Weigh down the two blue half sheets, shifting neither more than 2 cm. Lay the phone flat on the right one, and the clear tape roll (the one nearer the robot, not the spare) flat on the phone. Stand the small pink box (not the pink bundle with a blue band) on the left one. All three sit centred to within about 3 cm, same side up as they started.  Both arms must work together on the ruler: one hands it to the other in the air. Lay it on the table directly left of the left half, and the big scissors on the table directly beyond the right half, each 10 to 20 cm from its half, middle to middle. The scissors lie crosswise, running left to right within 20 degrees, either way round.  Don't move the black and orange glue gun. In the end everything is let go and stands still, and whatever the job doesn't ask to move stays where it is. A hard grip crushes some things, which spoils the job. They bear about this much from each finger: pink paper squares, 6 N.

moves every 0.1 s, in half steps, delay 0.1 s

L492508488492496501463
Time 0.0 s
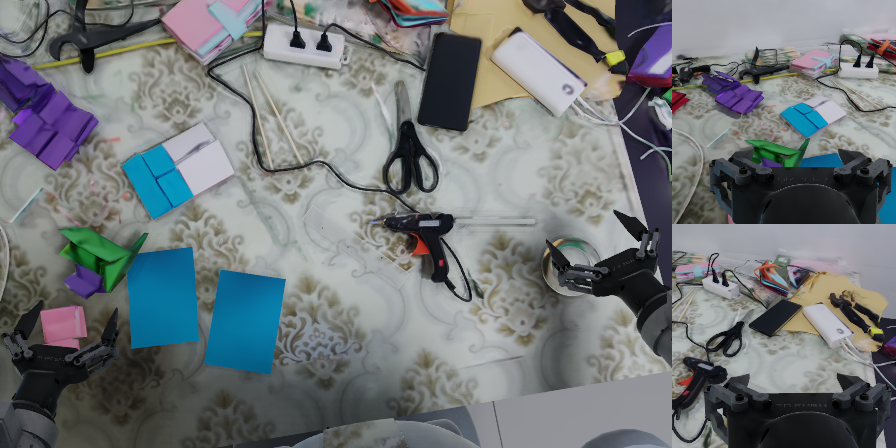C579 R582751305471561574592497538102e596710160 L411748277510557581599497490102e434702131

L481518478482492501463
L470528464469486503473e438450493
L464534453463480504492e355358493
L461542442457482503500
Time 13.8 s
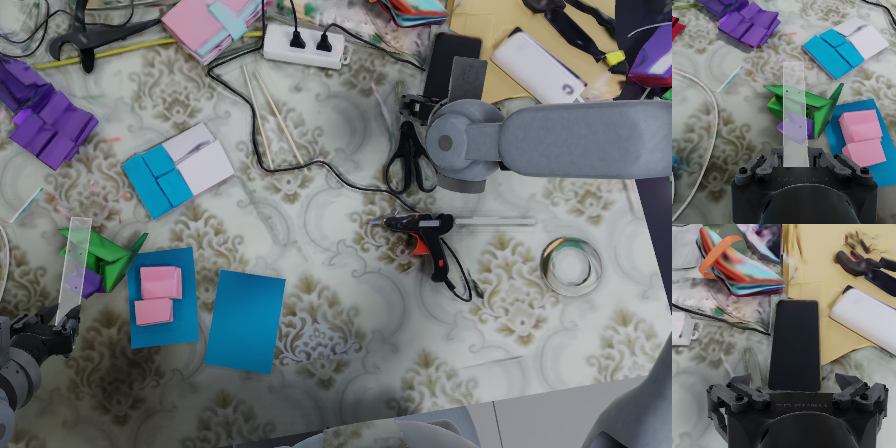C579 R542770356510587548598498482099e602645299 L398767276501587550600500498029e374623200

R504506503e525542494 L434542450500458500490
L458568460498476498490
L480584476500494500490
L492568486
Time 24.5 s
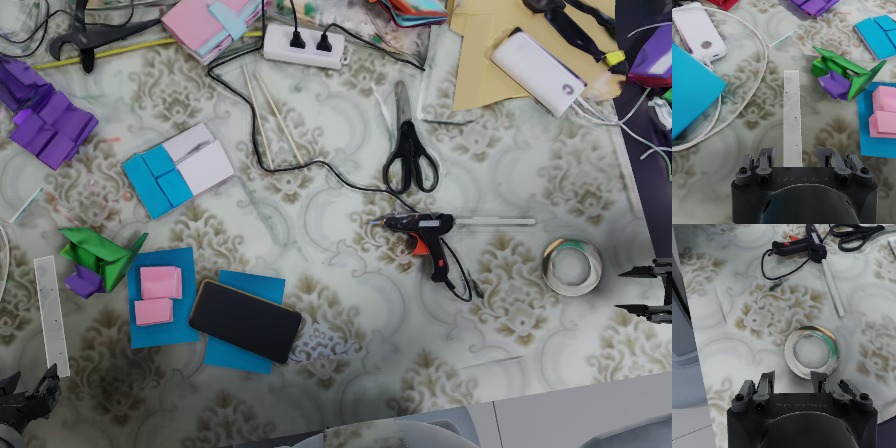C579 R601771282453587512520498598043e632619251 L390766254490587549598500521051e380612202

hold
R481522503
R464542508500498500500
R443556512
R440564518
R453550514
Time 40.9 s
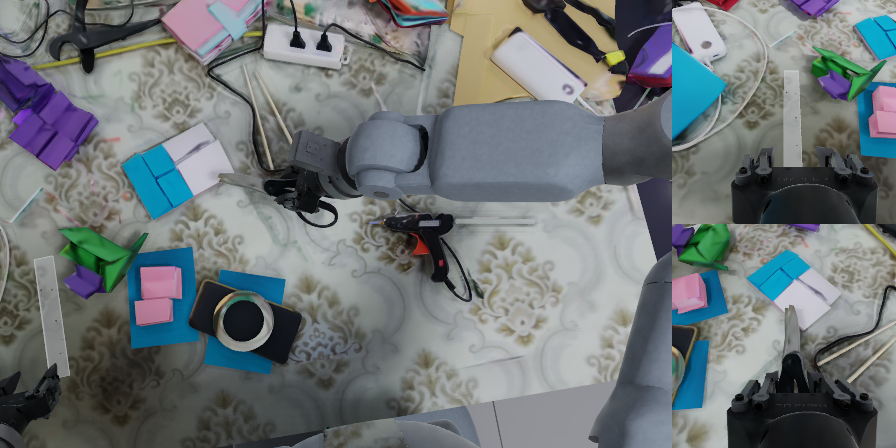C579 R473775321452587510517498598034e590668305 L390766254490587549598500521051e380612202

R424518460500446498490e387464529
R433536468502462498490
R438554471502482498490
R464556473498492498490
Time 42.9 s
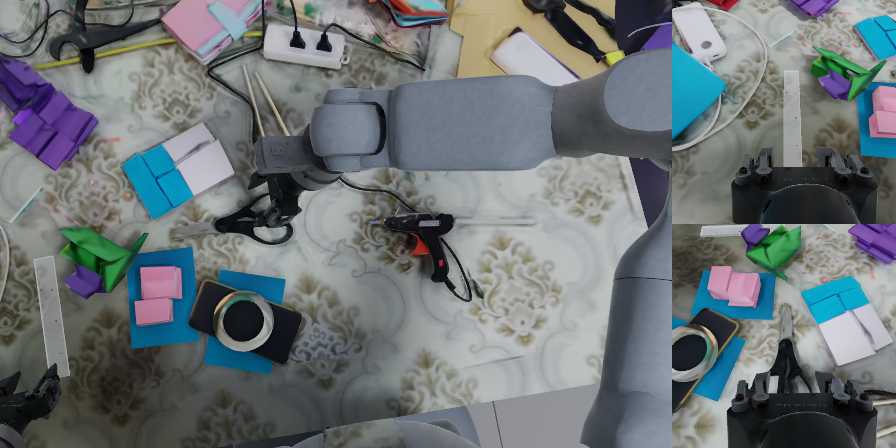C579 R467770315452587493483498599055e579658309 L390766254490587549598500521051e380612202

R541458532
R522482512
R509494508
hold
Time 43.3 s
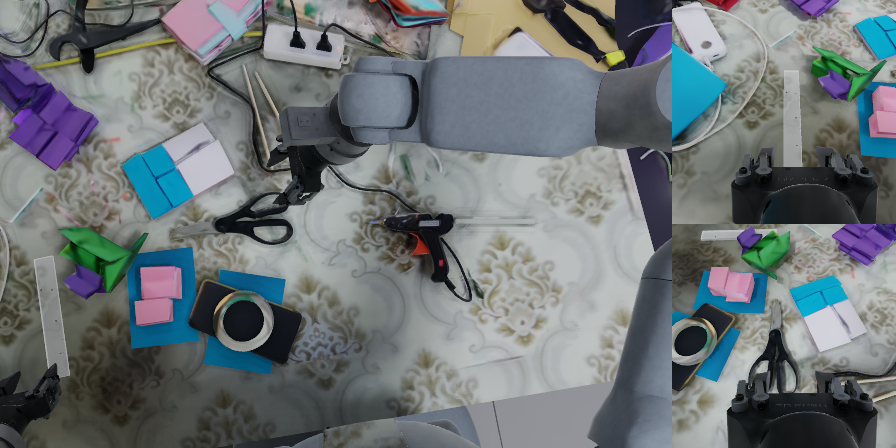C579 R473763320452587494484498599055e586652307 L390766254490587549598500521051e380612202

hold
hold
hold
hold
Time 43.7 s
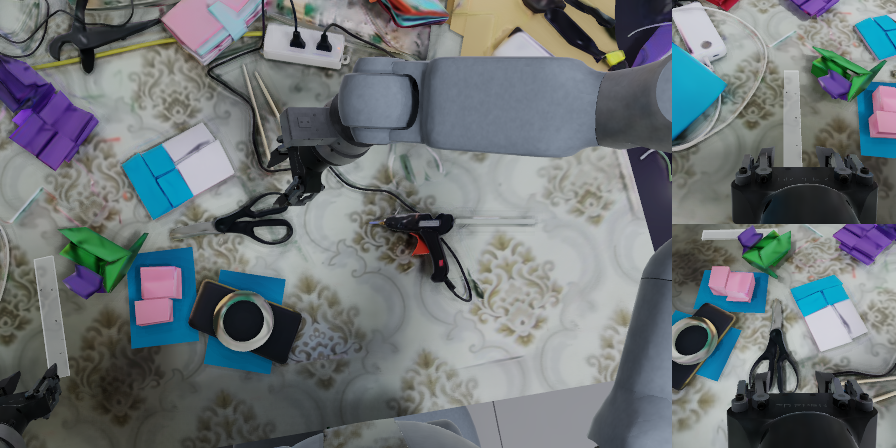C579 R473763320452587494483498599055e586652307 L390766254490587549598500521051e380612202

hold
hold
hold
hold
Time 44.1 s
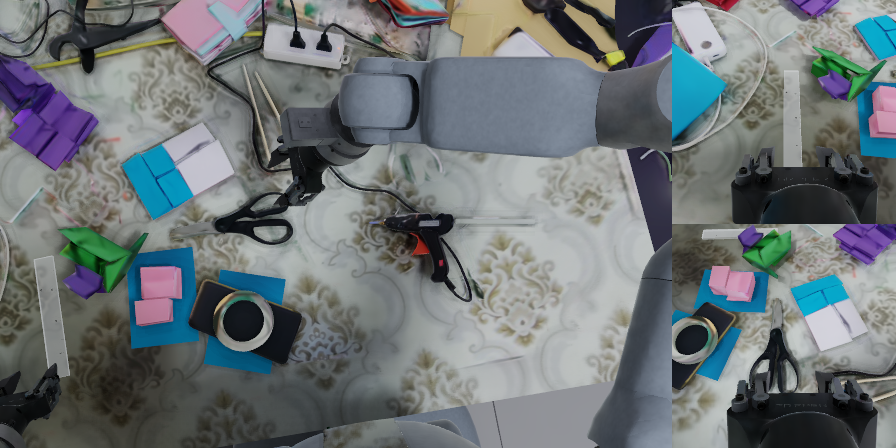C579 R473763320452587494483498599055e586652307 L390766254490587549598500521051e380612202

hold
hold
hold
hold
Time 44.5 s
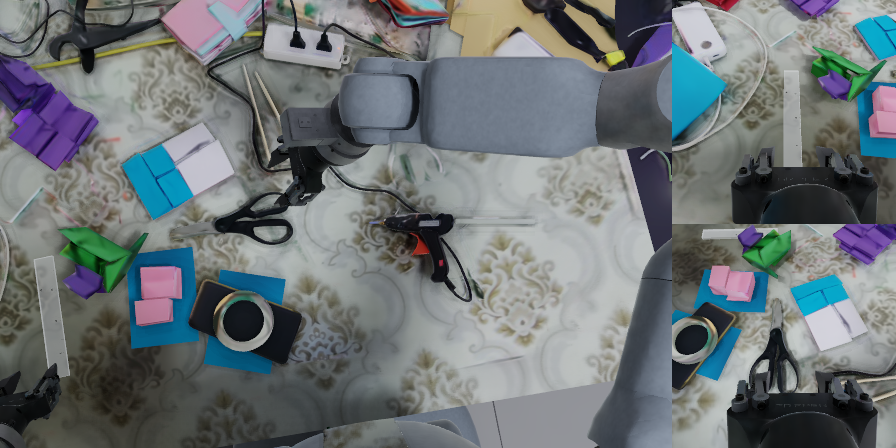C579 R473763320452587494483498599055e586652307 L390766254490587549598500521051e380612202

done
